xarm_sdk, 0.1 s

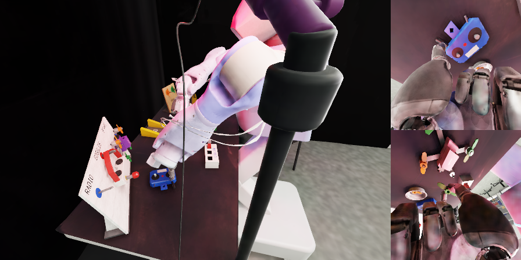R 388 71 114, -17 13 -98, -52 -86 -2, 13, tips -47 -78 196, -45 -99 196, -28 -75 101, -8 -76 93, 11 -84 84. L 430 331 56, 32 13 -94, 39 -92 1, 90, tips -61 45 196, -62 151 196, -28 79 96, -7 80 91, 13 87 82. Camera 236 816 597, 12 -82 -55, -99 -15 0
right.set_servo_cartesian([388.3, 70.9, 113.8, -178.7, 12.3, -30.7])
right.set_gripper_position(116)
right.move_thumb(-47.2, -78.3, 195.6)
right.move_index(-44.9, -98.8, 195.9)
right.move_middle(-28.2, -74.5, 100.9)
right.move_ring(-8.4, -76.0, 92.8)
right.move_little(11.3, -83.9, 83.7)
left.set_servo_cartesian([430.2, 331.0, 56.3, 179.7, -20.2, 23.0])
left.set_gripper_position(781)
left.move_thumb(-61.0, 45.0, 196.2)
left.move_index(-61.8, 151.4, 195.8)
left.move_middle(-27.7, 78.8, 96.3)
left.move_ring(-6.8, 80.2, 90.7)
left.move_little(12.5, 86.6, 82.2)

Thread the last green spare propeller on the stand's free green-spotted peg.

right.set_servo_cartesian([399.4, 40.4, 136.2, -179.4, 19.6, -36.4])
right.set_gripper_position(64)
right.move_thumb(-47.6, -77.6, 196.0)
left.set_servo_cartesian([430.0, 331.0, 56.4, 179.7, -20.2, 22.9])
left.set_gripper_position(804)
left.move_thumb(-61.0, 45.2, 196.2)
left.move_index(-61.6, 151.0, 195.9)
